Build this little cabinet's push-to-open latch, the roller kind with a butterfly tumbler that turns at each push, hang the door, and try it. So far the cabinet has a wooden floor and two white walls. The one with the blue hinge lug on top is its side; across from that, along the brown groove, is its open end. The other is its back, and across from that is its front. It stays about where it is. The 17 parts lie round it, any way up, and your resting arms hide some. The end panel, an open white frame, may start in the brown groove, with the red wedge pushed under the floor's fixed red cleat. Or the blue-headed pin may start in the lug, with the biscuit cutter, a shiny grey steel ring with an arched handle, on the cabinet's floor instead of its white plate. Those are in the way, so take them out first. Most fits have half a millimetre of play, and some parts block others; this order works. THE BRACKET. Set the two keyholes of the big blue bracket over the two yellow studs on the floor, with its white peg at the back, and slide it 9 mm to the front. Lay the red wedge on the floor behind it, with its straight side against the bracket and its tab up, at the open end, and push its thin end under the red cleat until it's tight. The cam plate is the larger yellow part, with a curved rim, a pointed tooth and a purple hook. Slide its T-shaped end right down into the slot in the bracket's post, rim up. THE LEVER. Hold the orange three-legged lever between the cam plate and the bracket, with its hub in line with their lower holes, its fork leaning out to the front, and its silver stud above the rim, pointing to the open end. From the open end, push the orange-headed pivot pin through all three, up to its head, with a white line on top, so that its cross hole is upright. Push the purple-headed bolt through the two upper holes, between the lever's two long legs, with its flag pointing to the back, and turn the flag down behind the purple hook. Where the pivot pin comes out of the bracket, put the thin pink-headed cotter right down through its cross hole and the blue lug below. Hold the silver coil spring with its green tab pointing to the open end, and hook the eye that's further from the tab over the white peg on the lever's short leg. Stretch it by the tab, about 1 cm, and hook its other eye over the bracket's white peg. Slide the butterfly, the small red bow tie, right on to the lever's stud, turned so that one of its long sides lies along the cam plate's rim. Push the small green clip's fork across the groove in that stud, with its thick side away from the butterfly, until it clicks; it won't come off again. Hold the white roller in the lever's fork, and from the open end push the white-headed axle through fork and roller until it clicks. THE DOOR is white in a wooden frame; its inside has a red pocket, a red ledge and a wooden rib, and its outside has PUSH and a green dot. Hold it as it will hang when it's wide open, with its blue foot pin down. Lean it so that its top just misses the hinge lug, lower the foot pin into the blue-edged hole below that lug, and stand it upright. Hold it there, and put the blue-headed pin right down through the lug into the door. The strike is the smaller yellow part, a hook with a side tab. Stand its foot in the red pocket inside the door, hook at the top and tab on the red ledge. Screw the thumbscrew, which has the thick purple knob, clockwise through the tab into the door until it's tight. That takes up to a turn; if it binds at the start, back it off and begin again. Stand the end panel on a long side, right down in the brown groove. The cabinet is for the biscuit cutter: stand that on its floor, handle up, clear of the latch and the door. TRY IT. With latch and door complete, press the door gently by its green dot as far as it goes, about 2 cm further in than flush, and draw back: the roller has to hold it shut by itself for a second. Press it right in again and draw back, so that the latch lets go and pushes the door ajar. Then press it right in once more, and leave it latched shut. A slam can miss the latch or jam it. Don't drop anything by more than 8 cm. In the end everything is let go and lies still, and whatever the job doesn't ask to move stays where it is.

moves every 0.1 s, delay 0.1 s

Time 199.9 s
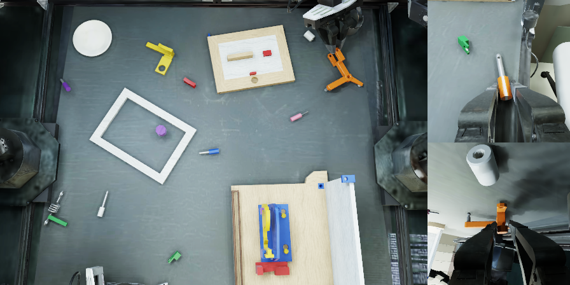C578 R578704353523577440583517553013 L464710213585551514517500401013

R500499498 L502502502
R500499498 L502502502
R500500498 L502502502
R500500498 L502502502
R500499498 L502502502
R500500498 L502501502
L502502502
R500500498 L502502502
R500500498 L502502502
R500500498 L502501502
R500500498 L502502502
R500500498 L502502502
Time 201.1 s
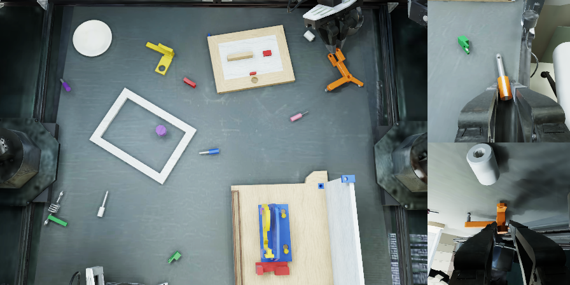C578 R578704352523577440583517553013 L464710213585551514517500401013

L502502502
L502502502
L502502502
L502501502
L502502502
L502502501
R498483498500501502500 L503486503
R497467496500501503500 L504469504
R482469479497503515500 L519467519500501499500
R468479463493504526500 L533473534499503498500
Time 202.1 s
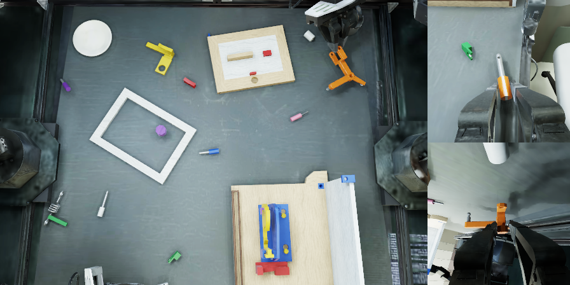C578 R576696349518577438582523552013 L465703214584552514516500401013

R459489453491506533500 L542482547500504498500
R457492450490507534500 L543485549500505498500
R456492450490507535500 L541487547500505498500
R454492449490507535500 L541487546500506499500
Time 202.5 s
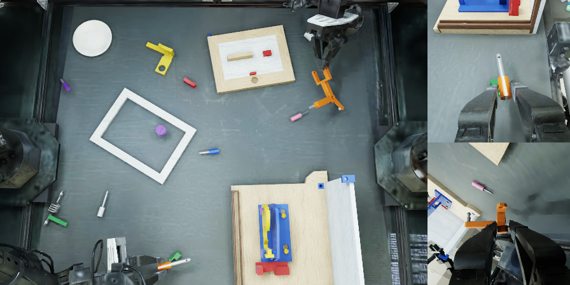C578 R562692332483569429567561543013 L480698232586551510511500401013

R455492449489508535500 L541487546500506499500
R455491450489508534500 L541487546500506498500
R455491450489508534500 L540489547500506499500
R455490450489508534500 L540489547501506499500
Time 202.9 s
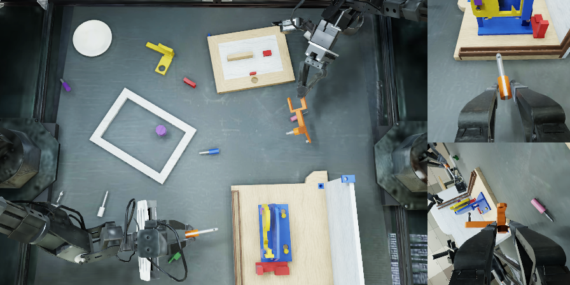C578 R549689316455549425541586531013 L493695246586550505506500400013

R457492449489509533500 L540491531501504499500
R458495449488510532500 L542492513
R473504453490507519500 L529494498
R488511458493504507500 L515497496
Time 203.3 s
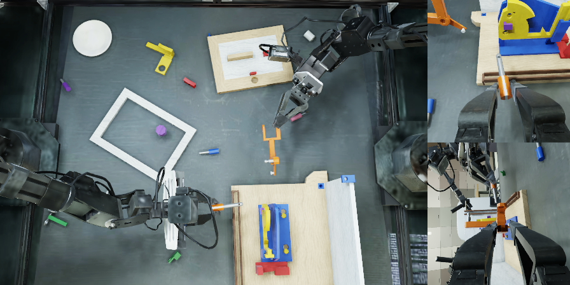C578 R534685298435518426504598521013 L505693257586551502503500400013

R498511476496502501500 L507498498
R500508490497502499500 L505498498
R501506498498502498500 L505497498
R501506500 L505497498
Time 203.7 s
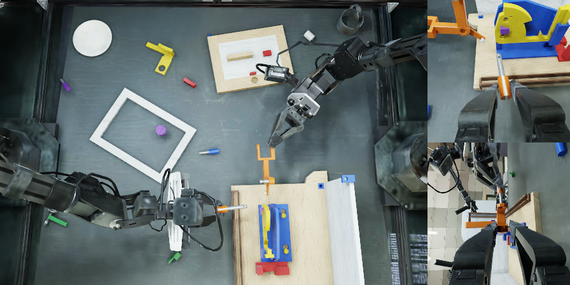C578 R532687290432512427499598517013 L507693257586550501502500400013

R501506500 L504498499
R501505500 L504499499
R501505500 L503500500
R501505500 L503499500
R501505500 L503499500
R501505500 L503499499
R501505500 L503498500
R501505500 L503499499
R501505500 L503499499
R501505500 L503498499
R501505500 L503498500
R501505500 L503498500
R501505500 L502498500
